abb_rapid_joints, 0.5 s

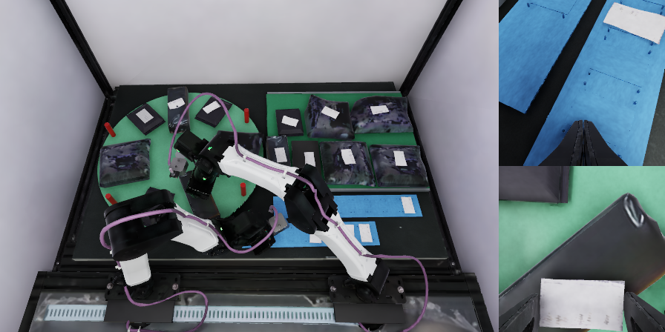R joints 58 137 125 -58 -8 -19, 275 167 89, 7 34 -94, 98 -21 0, 56. L joints -67 104 34 27 -1 0, 161 -61 15, 31 -67 -68, -91 -41 -1, 0. Camera -166 -7 965, 51 2 -86, 2 -100 -2
T_ROB_R: MoveAbsJ [57.6,137.0,124.9,-58.4,-7.5,-19.0], vmax, fine, tool0;
T_ROB_R: g_MoveTo 56.3;
T_ROB_L: MoveAbsJ [-66.7,103.5,33.6,27.2,-1.5,0.2], vmax, fine, tool0;
T_ROB_L: g_MoveTo 0.0;

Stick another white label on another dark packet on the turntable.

T_ROB_R: MoveAbsJ [58.0,137.9,124.5,-57.1,-7.2,-18.0], vmax, fine, tool0;
T_ROB_R: g_MoveTo 73.6;
T_ROB_L: MoveAbsJ [-66.6,103.8,33.7,24.5,-0.8,0.2], vmax, fine, tool0;
